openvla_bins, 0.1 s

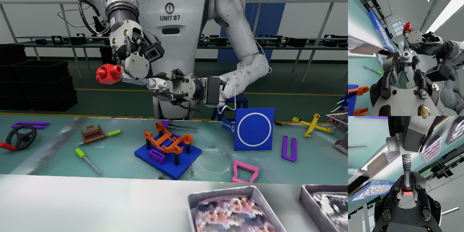R -89 -84 361, 19 98 -9, 82 -21 -53, 16. L -41 -80 425, -75 2 -66, 4 -100 -7, 30. Camera 394, 0 -87 -49

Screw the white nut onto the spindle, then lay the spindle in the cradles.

128 128 128 128 128 128 0 126 127 126 128 128 128 0
